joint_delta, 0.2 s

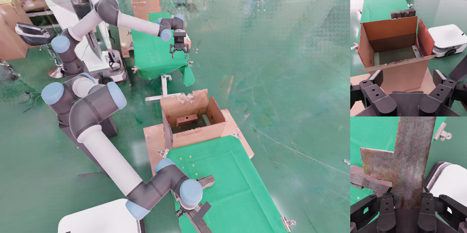R joints -242 -24 41 -107 -90 1, 524 -949 289, 0 0 -100, -89 -46 0, 35. L joints -193 -31 49 -106 -140 92, 796 1 403, -20 -74 -65, -97 26 0, 85. Camera 430 -1066 1187, 18 57 -80, 96 -30 0

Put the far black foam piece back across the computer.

R515495509497501520465 L500500500500500500501
